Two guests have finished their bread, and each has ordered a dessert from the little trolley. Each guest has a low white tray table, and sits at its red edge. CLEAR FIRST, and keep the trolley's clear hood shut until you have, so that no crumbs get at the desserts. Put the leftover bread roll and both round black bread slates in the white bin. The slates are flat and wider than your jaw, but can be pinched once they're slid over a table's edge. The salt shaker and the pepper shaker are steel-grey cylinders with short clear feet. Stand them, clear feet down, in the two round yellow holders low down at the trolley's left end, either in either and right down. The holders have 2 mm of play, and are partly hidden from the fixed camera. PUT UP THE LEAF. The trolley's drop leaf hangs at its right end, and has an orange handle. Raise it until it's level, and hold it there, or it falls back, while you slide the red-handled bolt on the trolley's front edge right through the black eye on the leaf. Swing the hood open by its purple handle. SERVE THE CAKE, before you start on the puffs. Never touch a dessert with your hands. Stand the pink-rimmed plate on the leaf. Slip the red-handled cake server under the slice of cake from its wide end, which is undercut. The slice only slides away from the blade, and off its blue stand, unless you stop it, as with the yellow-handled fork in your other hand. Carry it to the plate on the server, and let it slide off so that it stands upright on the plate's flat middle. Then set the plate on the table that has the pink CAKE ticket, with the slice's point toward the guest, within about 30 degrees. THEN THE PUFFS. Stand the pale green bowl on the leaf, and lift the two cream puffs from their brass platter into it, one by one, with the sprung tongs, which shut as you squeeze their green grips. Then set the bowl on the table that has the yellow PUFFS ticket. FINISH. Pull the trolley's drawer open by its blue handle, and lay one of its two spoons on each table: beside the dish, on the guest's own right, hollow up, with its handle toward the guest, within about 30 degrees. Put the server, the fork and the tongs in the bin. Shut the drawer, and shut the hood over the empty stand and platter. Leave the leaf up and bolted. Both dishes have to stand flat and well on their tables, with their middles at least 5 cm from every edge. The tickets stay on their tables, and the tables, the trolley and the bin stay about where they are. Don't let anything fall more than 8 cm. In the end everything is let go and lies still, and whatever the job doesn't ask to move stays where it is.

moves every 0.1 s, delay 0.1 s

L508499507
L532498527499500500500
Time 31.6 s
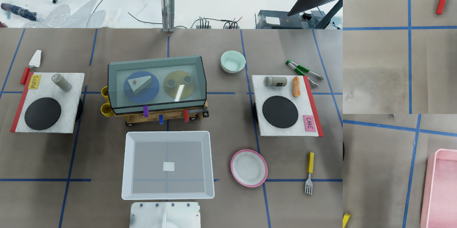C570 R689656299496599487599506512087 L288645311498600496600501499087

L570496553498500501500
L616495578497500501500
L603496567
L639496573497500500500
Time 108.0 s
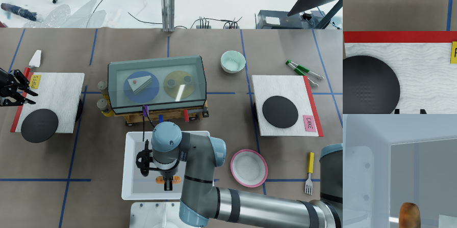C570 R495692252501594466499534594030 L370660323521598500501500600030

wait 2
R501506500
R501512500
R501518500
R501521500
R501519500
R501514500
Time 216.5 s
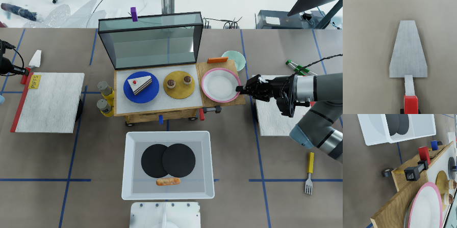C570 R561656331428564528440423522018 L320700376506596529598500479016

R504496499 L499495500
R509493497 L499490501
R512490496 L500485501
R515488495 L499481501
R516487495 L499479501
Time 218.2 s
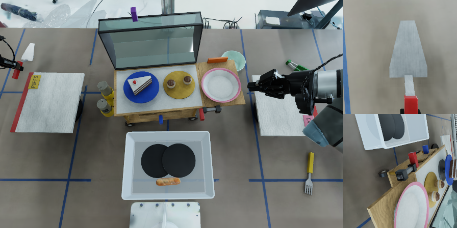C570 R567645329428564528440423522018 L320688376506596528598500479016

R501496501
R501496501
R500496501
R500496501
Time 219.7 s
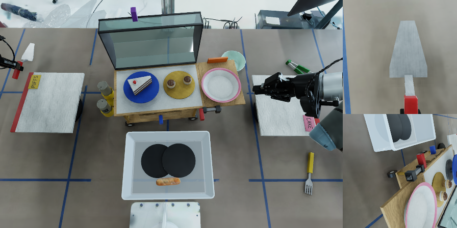C570 R575648324434570527435428525018 L320688376506596529598500479016

R600558417486500471500
R574539437489499479500
R578535431488499478500
R566527440490498481500
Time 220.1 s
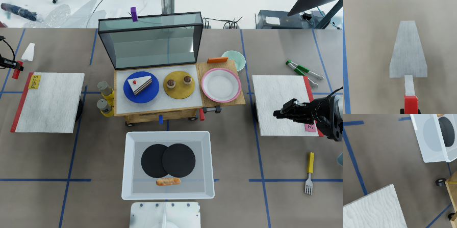C570 R599663305453586518420450533018 L320688376506596529598500479016

R549519455492498486500
R532512470495499491500
R517506483497499495500
R508503491
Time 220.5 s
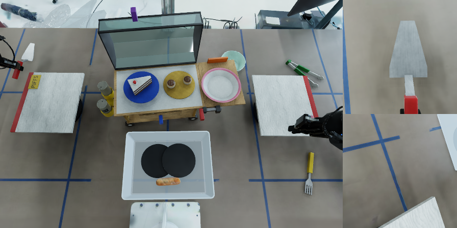C570 R610667295462592512415460535018 L320688376506596529598500479016

R503502495
R501501497
hold
hold
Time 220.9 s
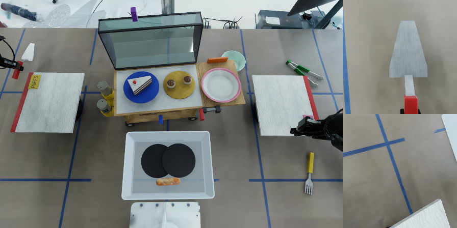C570 R611668293464592511414462535018 L320688376506596529598500479016

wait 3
R509507495498500497500
R531523479494499490500
R562541456488497481500
R590553434482496474500
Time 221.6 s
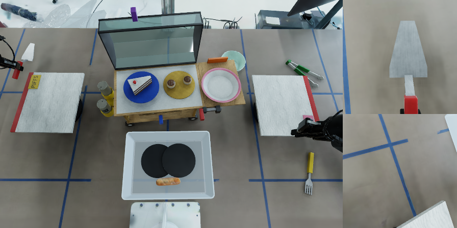C570 R614670292466594509413465535018 L320688376506596529598500479016

R579544443484496477500
R585541437482496476500
R571530446485496481500
R552520460489497486500
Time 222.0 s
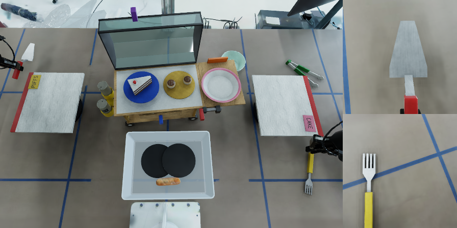C570 R633681277485599495407488535018 L320688376506596529598500479016

R534512474493498491500
R519506485496499495500
R510503493498499497500
R505501497
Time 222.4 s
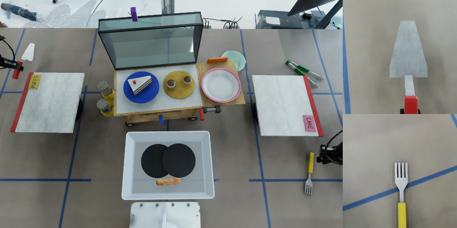C570 R643685269495599487406499534018 L320688376506596529598500479016

R503500499
hold
hold
R498500501
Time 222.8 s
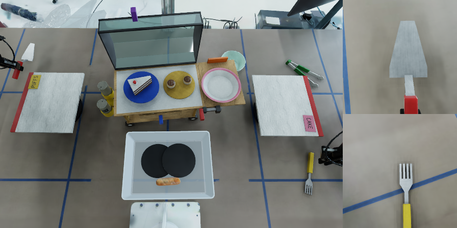C570 R644685269496599486406501533018 L320688376506596529598500479016

R498500502
R498500501
R498500501
hold
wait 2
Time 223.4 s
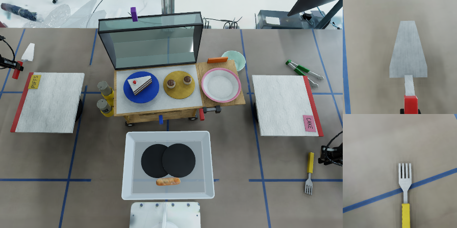C570 R643685269496599487406500533018 L320688376506596529598500479016

hold
hold
hold
R501506499500500500522
R500512499500500500522
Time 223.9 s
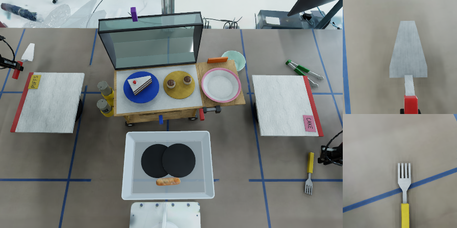C570 R643685269496599487406500533018 L320688376506596529598500479016

R500517500500499500522
R499521500500499500522
R499523500500499500511
R499522500
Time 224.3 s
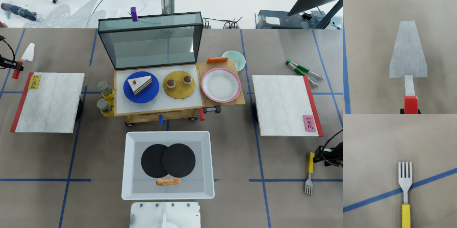C570 R643689269496599487406500533040 L320688376506596529598500479016

R499522500
R499522500
R499523500
R500524500
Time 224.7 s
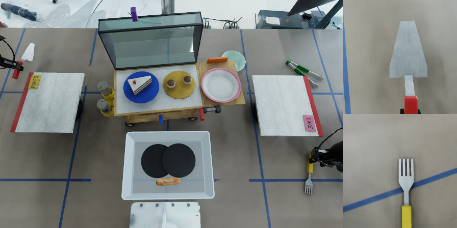C570 R643694269496599487405500532040 L320688376506596529598500479016

R500524500500499500500
R500521500
R500515500
R500509500
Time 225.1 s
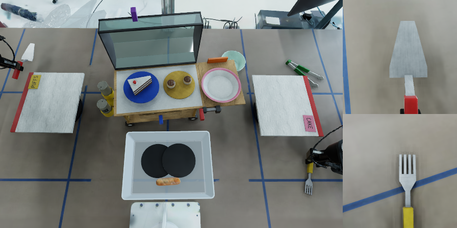C570 R643700269496599487405500532040 L320688376506596529598500479016

R500505500500500500460
R500502500500500500460
R499501500500500500460
hold
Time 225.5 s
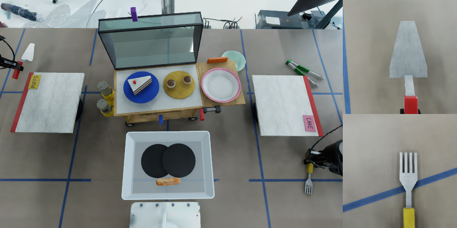C570 R643702269496599487405500532034 L320688376506596529598500479016

R500499500500500500471
R500499500500500500485
R500499500500500500485
R500499500500500500485
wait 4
R501494500
R501488500
R500483500
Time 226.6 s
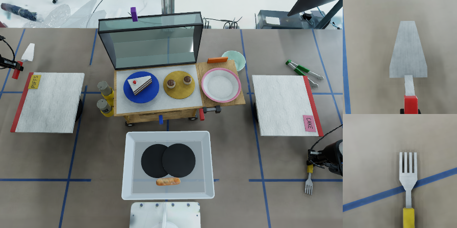C570 R643701269496599487405500532015 L320688376506596529598500479016

R500479500
R500482500
R500481500
R500480500
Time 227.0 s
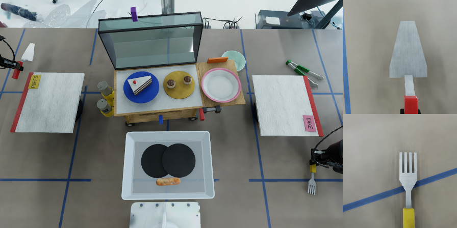C570 R643697269496599487405500532015 L320688376506596529598500479016

R500478500
R500477500
R500481499
R500487499
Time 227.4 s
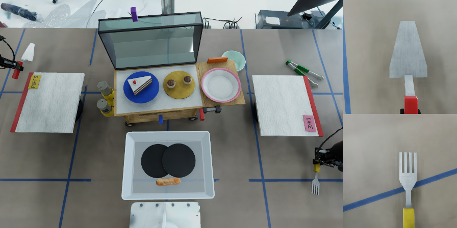C570 R643691269496599487405500532015 L320688376506596529598500479016

R499492499
R499496500
hold
hold
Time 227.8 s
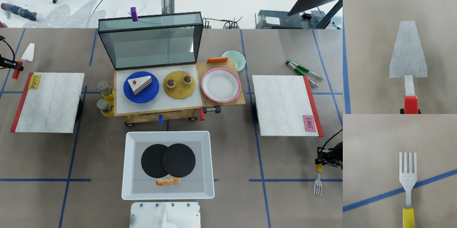C570 R643689269496599487405500532015 L320688376506596529598500479016

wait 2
L505497500499501500490
L517490500499503501490
L535478499498507502490
L555464496497511503490
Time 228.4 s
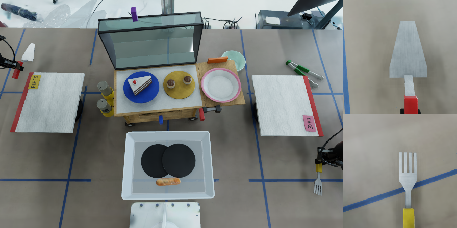C570 R643689269496599487405501532015 L321687376506596528598501478016

L572452489496515504490
L584441480495517505490
L587435471494518505490
L584434464494518505490
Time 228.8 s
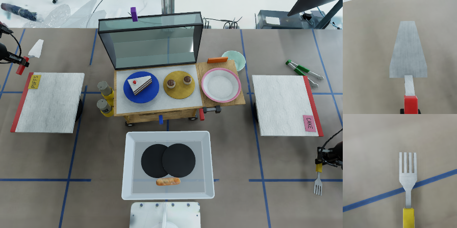C570 R643689269496599487405500532015 L339674374505597524594503466016

L573439461495516504490
L556452466496513503490
L537468475498509502490
L522482484498505501490
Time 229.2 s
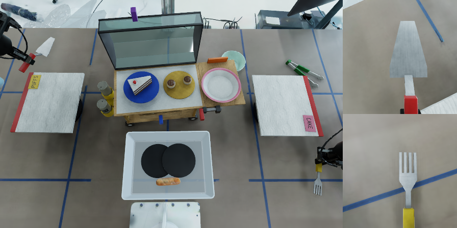C570 R643689269496599487405500532015 L354662367505598520590505456016

L512491491499503501490
L506496495
L504499497
L503500498
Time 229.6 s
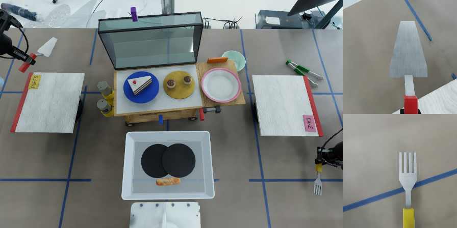C570 R643689269496599487405500532015 L357658364505598519588505453016

L502501499
hold
hold
hold
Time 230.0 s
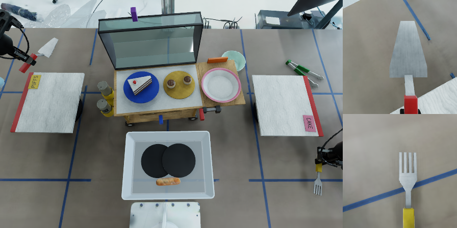C570 R643689269496599487405500532015 L358658364504598519588505452016

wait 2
L507499498500501500490
L527496492499505501490
L556492481497510502490
L589486465495516503490
L617479447493523505490
L598481453494519504490
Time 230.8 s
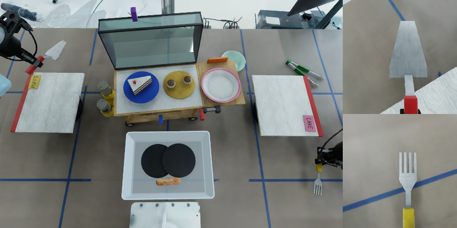C570 R643689269496599487405500532015 L373657358504599515583505444016

L608476437493523504490
L612471422493525504490
L589475434494521503490
L591470420494523504490
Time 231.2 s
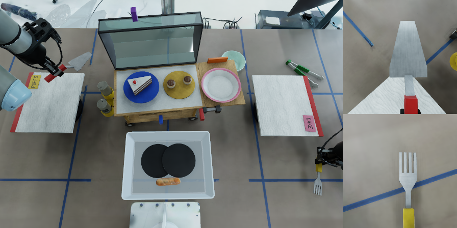C570 R643689269496599487405500532015 L399651343503600509570504429016

L584467412493524504490
L579464406493525504490
L567465410493523503490
L549471427495519502490
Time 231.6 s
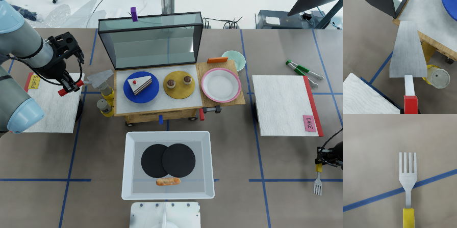C570 R643689269496599487405500532015 L416645325501600504557503418016

L531480450496513501490
L517487470498507500490
L509493485499504500490
L505496493
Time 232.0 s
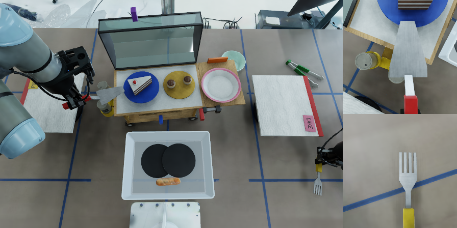C570 R643689269496599487405500532015 L426639311500600500546500411016

L502497497
L501498498
hold
hold
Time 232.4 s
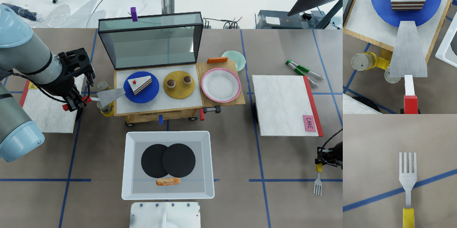C570 R643689269496599487405500532015 L426639310500600500546500411016

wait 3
R495498502
R480491509501502500490
R457479518503505500490
R431463527504508499490
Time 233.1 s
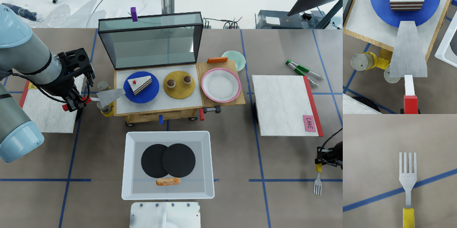C570 R642689269496599487405501532015 L426638310500600500546500411016

R409445532506511499490
R394427532507513499490
R414438524506511499490
R413426519506512499490
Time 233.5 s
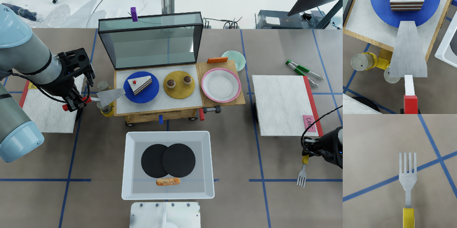C570 R623677277496600491408500540015 L427638310500600500545500411016

R415417512506514499490
R416405505507515500490
R436422501506512500490
R444420496506512501490
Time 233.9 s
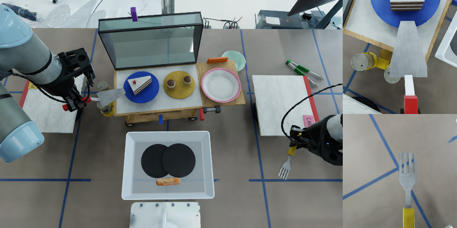C570 R602659280497600497413499550015 L426639310500600500546500411016

R455424492505511501490
R463429490505510501490
R473442490504508501490
R483460492503506501490
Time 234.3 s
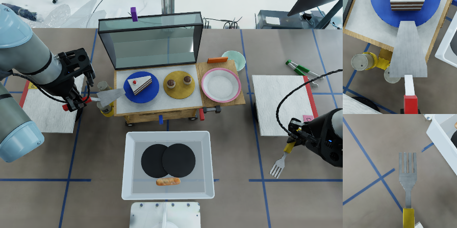C570 R590641279496600501418496558015 L426639310500600500546500411016

R490476495502504501490
R494488497
R497494499
R498497500
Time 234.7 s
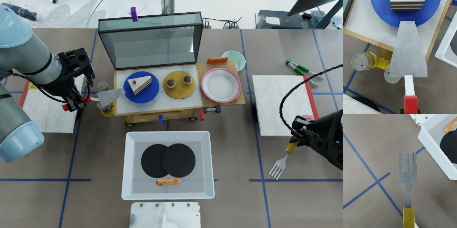C570 R587633277496600504421494561015 L426639310500600500546500411016

R498498500
hold
hold
hold
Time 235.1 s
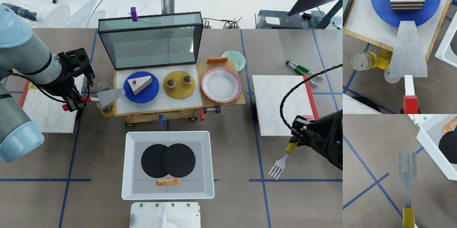C570 R587633277495600504421494561015 L426639310500600500546500411016

hold
R498503504
R491510515501502500490
R479519532502506500490
R465529552504510501490
R448536573506514502490
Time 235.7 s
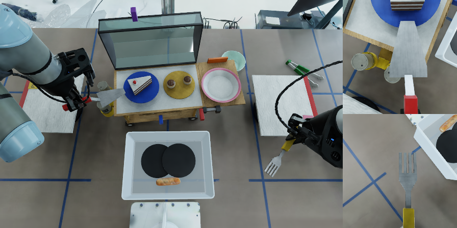C570 R584635281495600505422493562015 L426639310500600500546500411016

R430538591507517503490
R413535606508520504490
R428525586506516503490
R418517592507518504490
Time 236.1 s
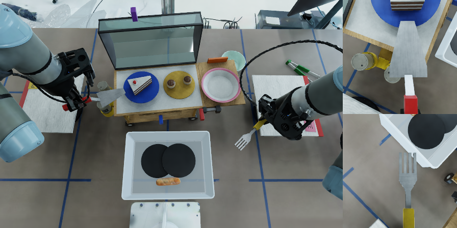C570 R569643300494599511431488571015 L426639310500600500546500411016

R408508596507519504490
R426504576506515503490
R415495582507516504490
R410486583507517505490
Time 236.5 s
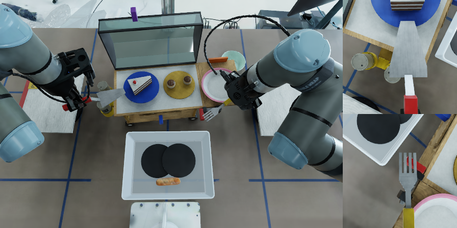C570 R549647321493598517442482580015 L426639310500600500546500411016

R404478585507517505490
R424480567506514505490
R428476560505513504490
R439476550504511504490
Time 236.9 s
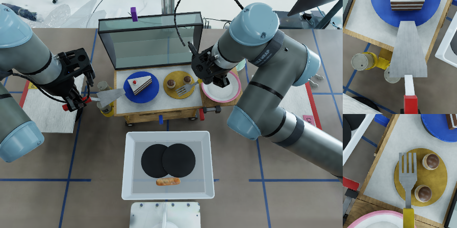C570 R528643340492597523454476585015 L426639310500600500546500411016

R452479540503509503490
R467484528502506502490
R480490518502504501490
R490494510
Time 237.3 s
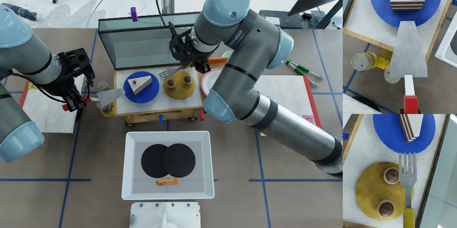C570 R516638349491596527461472588015 L426639310500600500546500411016

R496497506
R499499504
R500500502
hold
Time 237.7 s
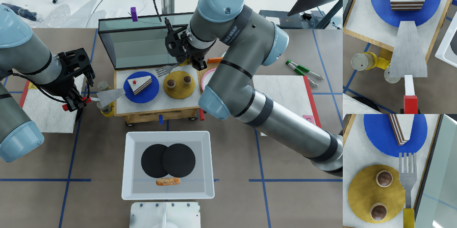C570 R514637351491596528462471588015 L426639310500600500546500411016

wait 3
R499505499
R497510499
R495515498 L503505502
R493520496 L505511503
R491522494 L507515504
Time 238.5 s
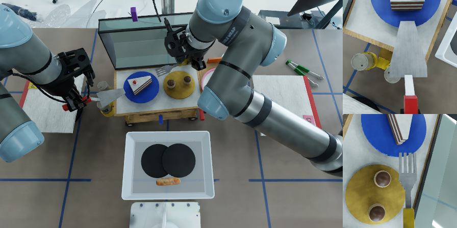C570 R513639352491596528463471588015 L426639310500600500546500411016

R490521494 L508519504
R489517493 L508519504
R489514493 L508519503
R491509494 L506514502
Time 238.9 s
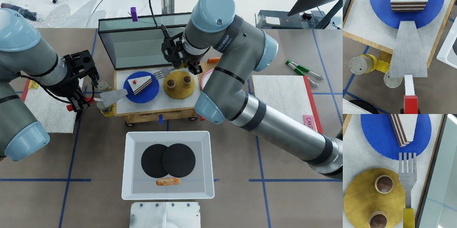C570 R511643351491596528463471588015 L428642311500600500546500411016

R493505495 L505510501
R495503496 L508506503
R497502497 L511504505
R498502497 L514503507
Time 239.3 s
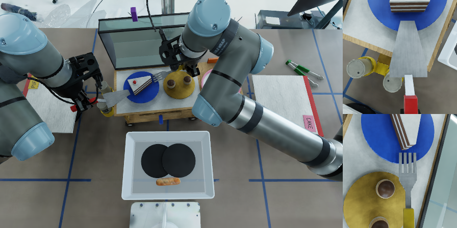C570 R510645350491596528463471588015 L429645312500600500546500411016

R498501498 L516502508
R498501498 L517502508
R499501498 L518502509
L518502509
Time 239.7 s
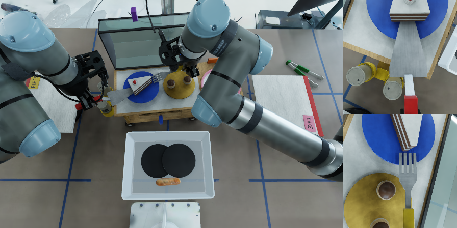C570 R510645349491596528462471588015 L433645314500600500546500411016

L518502509
L518501509
L518501508
L518501508
